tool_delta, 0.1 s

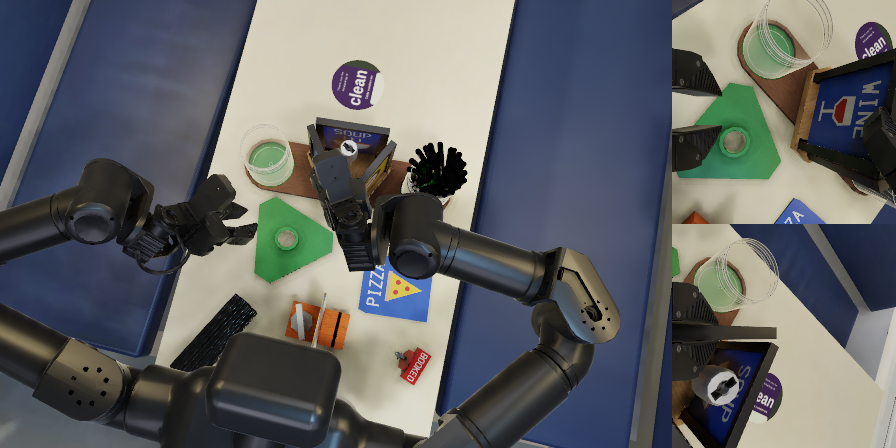R -25 1051 293, -25 73 64, 94 1 35, 14. L -184 1096 199, 36 90 25, 57 -1 -82, 29. Camera 1259, -1 98 17, 100 1 0

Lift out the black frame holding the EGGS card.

R502500500500502500486 L500500500500500500501
